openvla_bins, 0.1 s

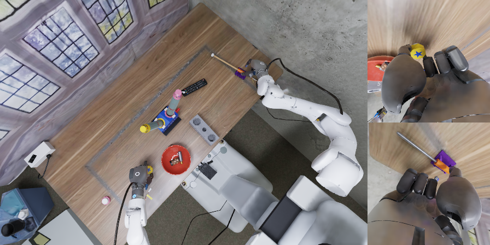R 368 -312 1138, -22 4 97, -53 83 -16, 42, tips -52 -135 237, -48 -190 237, -17 -140 135, 2 -140 134, 18 -144 125. L -193 261 1034, 0 17 98, -48 -86 15, 40, tips -63 140 229, -62 192 229, -28 144 137, -6 147 132, 11 152 128. Camera 1123, 0 -17 -98

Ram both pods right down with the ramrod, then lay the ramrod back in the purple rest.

128 128 129 128 128 128 113 128 128 128 128 128 128 128 128 128 128 128 128 128 128 128 128 128 128 128 128 128 0 128 128 128 128 128 128 128 128 128 128 128 128 128 128 128
